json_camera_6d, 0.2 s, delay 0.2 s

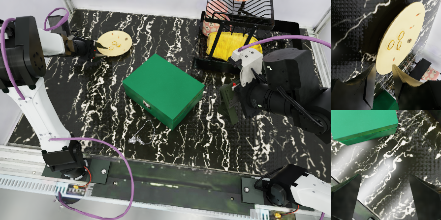R 180 -22 572, -43 -22 88, 81 -52 27, 80. L -256 -241 869, 31 -26 92, 28 -90 -35, 27. Camera 679, 0 -48 -88
{"right": {"position": [0.180, -0.022, 0.572], "rotation": [-0.396, -0.829, -0.396, 0.813, -0.516, 0.268], "gripper": 0.080}, "left": {"position": [-0.256, -0.241, 0.869], "rotation": [-0.910, -0.362, 0.204, 0.279, -0.896, -0.346], "gripper": 0.027}}

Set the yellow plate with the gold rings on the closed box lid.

{"right": {"position": [0.181, -0.018, 0.575], "rotation": [-0.399, -0.838, -0.374, 0.816, -0.510, 0.272], "gripper": 0.080}, "left": {"position": [-0.256, -0.237, 0.878], "rotation": [-0.913, -0.349, 0.209, 0.268, -0.903, -0.336], "gripper": 0.027}}
